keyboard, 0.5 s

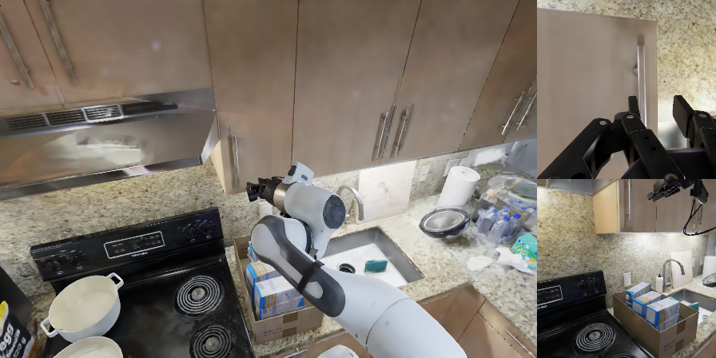R -43 533 738, -51 34 79, -84 1 -55, 38. Camera 1198, 0 57 82, 100 1 0

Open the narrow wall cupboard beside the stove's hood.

> a33 w51
